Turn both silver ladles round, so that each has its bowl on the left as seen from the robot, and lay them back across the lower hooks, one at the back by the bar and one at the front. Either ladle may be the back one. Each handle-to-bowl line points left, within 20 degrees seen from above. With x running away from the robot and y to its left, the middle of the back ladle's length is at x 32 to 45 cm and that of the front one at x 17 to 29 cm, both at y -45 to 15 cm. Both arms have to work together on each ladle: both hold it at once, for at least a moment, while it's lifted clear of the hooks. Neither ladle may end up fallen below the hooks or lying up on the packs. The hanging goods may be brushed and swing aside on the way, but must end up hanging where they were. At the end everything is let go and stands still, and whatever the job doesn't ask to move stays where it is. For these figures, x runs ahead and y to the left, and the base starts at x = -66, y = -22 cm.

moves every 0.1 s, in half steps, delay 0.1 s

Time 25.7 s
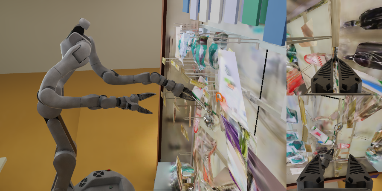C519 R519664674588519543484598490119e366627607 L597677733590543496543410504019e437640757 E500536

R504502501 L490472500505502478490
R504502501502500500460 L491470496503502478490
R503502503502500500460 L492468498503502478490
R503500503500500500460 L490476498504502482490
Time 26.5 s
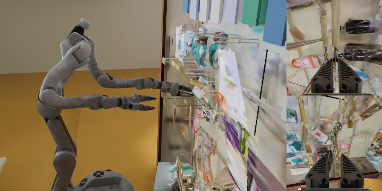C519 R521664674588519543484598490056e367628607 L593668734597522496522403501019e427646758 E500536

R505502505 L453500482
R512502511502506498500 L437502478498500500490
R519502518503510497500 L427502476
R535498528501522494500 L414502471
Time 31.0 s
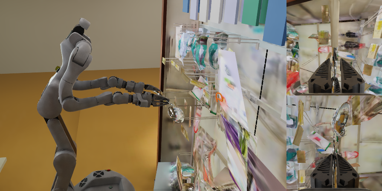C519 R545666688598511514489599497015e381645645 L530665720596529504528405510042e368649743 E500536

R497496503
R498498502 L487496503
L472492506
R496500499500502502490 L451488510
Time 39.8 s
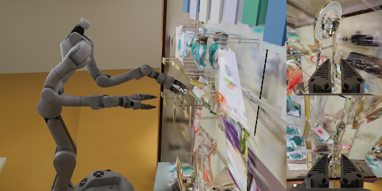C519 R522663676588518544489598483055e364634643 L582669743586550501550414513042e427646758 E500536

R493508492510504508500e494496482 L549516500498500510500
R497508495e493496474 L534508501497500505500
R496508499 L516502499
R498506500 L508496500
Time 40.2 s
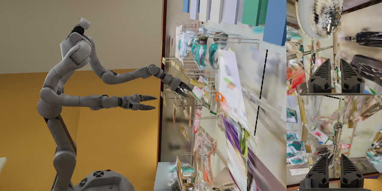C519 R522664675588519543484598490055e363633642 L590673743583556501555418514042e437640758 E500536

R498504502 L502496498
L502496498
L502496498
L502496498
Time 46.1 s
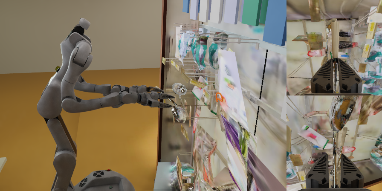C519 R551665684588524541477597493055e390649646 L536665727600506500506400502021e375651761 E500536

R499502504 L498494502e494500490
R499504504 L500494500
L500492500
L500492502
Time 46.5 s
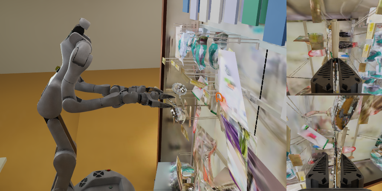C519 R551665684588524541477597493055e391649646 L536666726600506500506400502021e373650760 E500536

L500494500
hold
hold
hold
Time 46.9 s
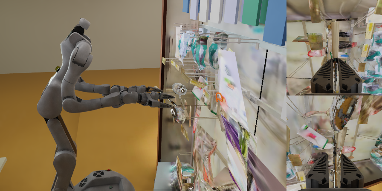C519 R551665684588524541477597492055e391649647 L536665726600505500505400501021e373650760 E500536

hold
R500500500500502500460
R500500500500502500460
R500498500500500500464
R500498498500500500486
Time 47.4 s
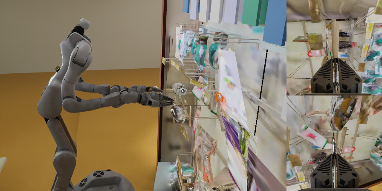C519 R551666685588524540477597493015e391649647 L536665726600505500505400501021e373650760 E500536

R500498498500500500486
R500498500500500500486
R492498498 L494500501
R484498497 L486500497
R475500494 L475502494
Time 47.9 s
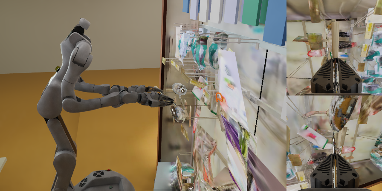C519 R550665684588525540477597492015e390648647 L535664726600505500505400501021e372650760 E500536

R469500493 L468502495
R473502494 L470502496
R477502495 L477502495
R488500497 L486502497500500500524
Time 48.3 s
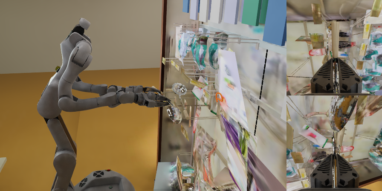C519 R545666683588525540476597492015e385647646 L530665725600505500505400501021e368649760 E500536

R497498497 L494500499500500500524
R500498498 L498500500500500500522
L498506500500500502505
L498508500
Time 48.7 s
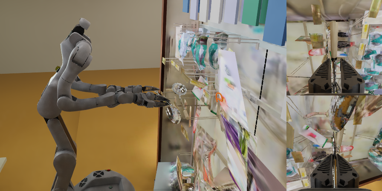C519 R544666683588525540476597492015e384646646 L529664725600504500504400501042e367649760 E500536

L498508500
L498508498
L484504501
L470502506
L448498515
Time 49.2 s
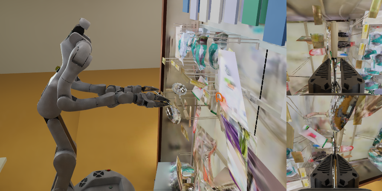C519 R544666683588525540476597492015e384646646 L527664725600505500505400501042e366648761 E500536

R498498500500502500490 L434498522
R495502503489500494490 L432502528
R492502510478496487490e486496479 L438502532e439464516
R481506522456490476490e478494460 L451502545499500504500e446462523
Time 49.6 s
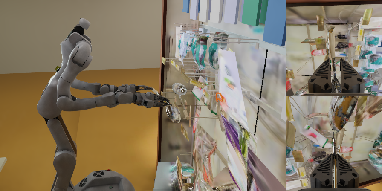C519 R544666683589524539481597485015e382645644 L514663731600505500505400501042e354642766 E500536

R476510527438486464490 L461504547498502508500
R468512532421484456490 L465504560499504512500
R466514534410484452490 L465506566501506516500
R468510534403486448490 L466504564502508519500
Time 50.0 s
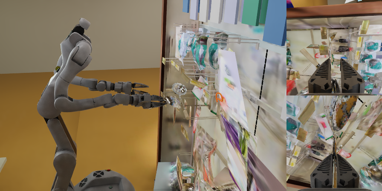C519 R539667688591518537507581442015e379644636 L508664743599511500511401501042e347634772 E500536

R473508531399486447490 L469504559502508521500
R480504524400488452490 L477504540501506516500e476454536
R488498518405492457490 L483502523502506511500e482470519
R497492512406494461490 L490502508501504506500
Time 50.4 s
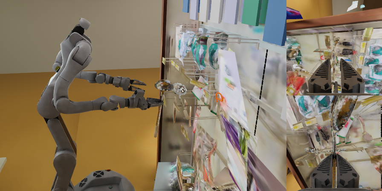C519 R534669695593512535534508406015e380643625 L503664755597523496523403499042e341624783 E500536

R503494507403496467490e542508446 L496502499
R512488503395496467490e556510449 L499500496
R516484499387496465490
R524480495388498470490
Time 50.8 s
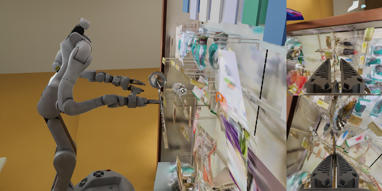C519 R534670697594515529532435431015e390645617 L502665755597524496524403498042e341623783 E500536

R527480498389498474490
R536474494402498479490
R545470489412500481490
R551466491437504488490
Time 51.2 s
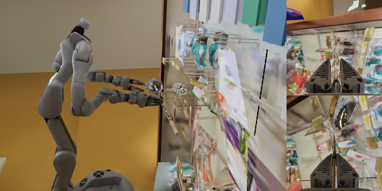C519 R535672698595522522526405485015e406649614 L502665755597524496524403499042e340623783 E500536

R550468496456506495490
R558474508477510501490e522520570
R564484518492512507490e492524592
R569504531499510514490
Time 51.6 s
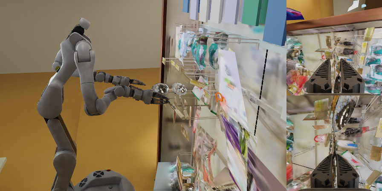C519 R546668697596526510526404509015e423651622 L502665755597524496524403499042e340623783 E500536

R582506536499510516490
R609488534499512512490e562498610
R617486536499510512490e569486615
R606496539501508515490
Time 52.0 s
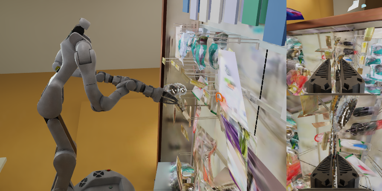C519 R563672701592539501539408508015e430652641 L502665755597524495524403499042e340623783 E500536

R600498538501506515490
R596498531501504513490
R590502528499502512490
R584510526499500512490
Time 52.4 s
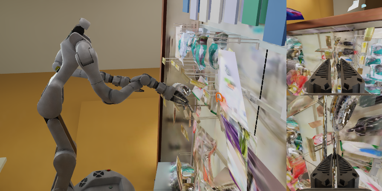C519 R581676706586551497551414505015e445646657 L502665755597524495524403499042e340623783 E500536

R585510524500500510490
R573512522500500508490
R563510520501498506490
R550508517499498504490
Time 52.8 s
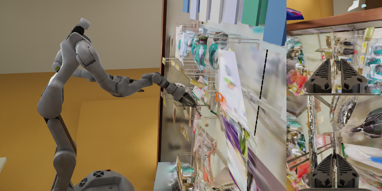C519 R595683710580560497560420504015e456637667 L502665755597524495524403499042e340623783 E500536

R543506511499498504490
R536506512499498504490
R533510509
R520512511500500502490
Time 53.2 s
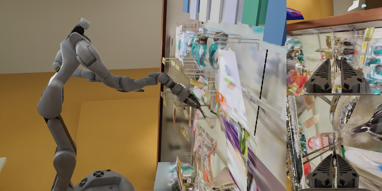C519 R603686711578562497563422505015e462630673 L502665755597524495524403499042e340623783 E500536

R512508509
R505506507e510492500
R503504507e508500493
hold
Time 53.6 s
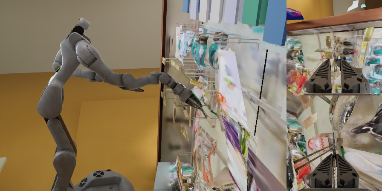C519 R604686712578563497563422504015e464627675 L502664755597524495524403499042e340623783 E500536

hold
R500504502
R500504502
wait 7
R500504502500498500519
R500504502500498500519
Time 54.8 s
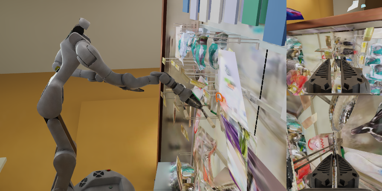C519 R604686712578563497563423504015e464627675 L502664755597524495524403499042e340623783 E500536

R500504502500498500517
R501500504
hold
hold
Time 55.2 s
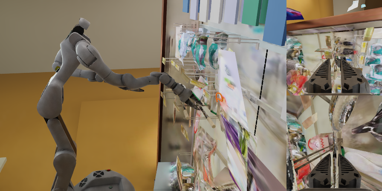C519 R604687712578563497563422504031e464628674 L502664755597524495524403499042e340623783 E500536

hold
R491494504
R483486504
R469470501499500496500
R459460499499500494500
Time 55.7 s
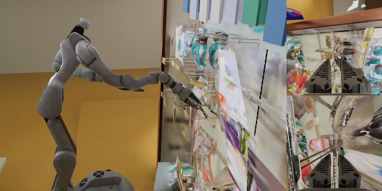C519 R601683714578563498563422505031e462631671 L502664755597524495524403499042e340623783 E500536

R448458495499500494500
R443456490500500492500
R433456477501498488500
R426458466499498484500
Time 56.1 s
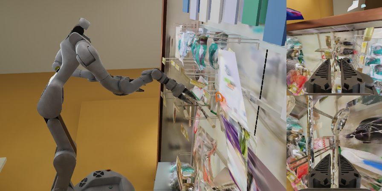C519 R591675714581559499559419506031e457638663 L502664755597524495524403499042e340623783 E500536

R416466453498496479500
R409472450501494476500
R396484449501486476500
R390490452502480474500
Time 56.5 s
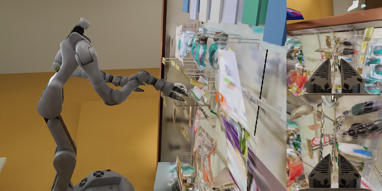C519 R571666706590544506543410508031e441648641 L502664755597524495524403499042e340623783 E500536

R388496451502474474500
R385504455503470476500
R408504464500474482500
R431506469499482487500
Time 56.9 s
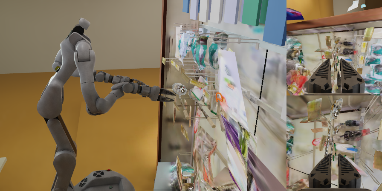C519 R550665700593528524525404512031e424649616 L502664755597524495524403499042e340623783 E500536

R470500479499492494500
R490500488
R505492495
R507492495
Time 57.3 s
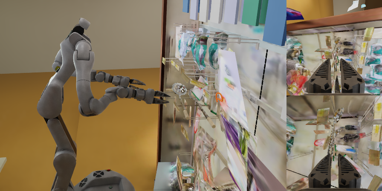C519 R545666698592526528523404514031e418646607 L502664755597524495524403499042e340623783 E500536

R507492495
R507492495
R505496497
R502496498
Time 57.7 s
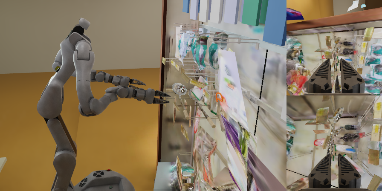C519 R546665697593526528523404513031e418646607 L502664755597524495524403499042e340623783 E500536

hold
hold
hold
hold
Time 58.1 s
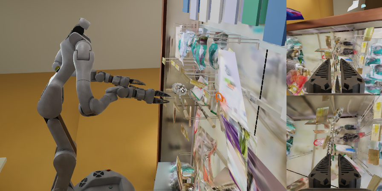C519 R546665697593525528522403513031e418646607 L502664755597524495524403499042e340623783 E500536

hold
hold
hold
hold
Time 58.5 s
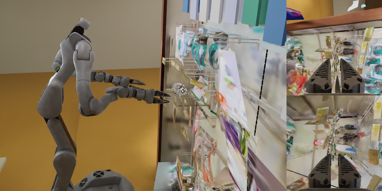C519 R546665697593525528522403513031e418646607 L502664755597524495524403499042e340623783 E500536

hold
hold
hold
hold
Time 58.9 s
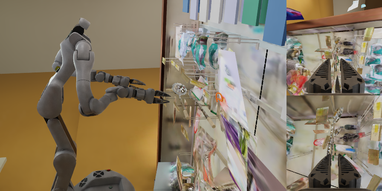C519 R546665697593525528522403513031e418646607 L502664755597524495524403499042e340623783 E500536

done
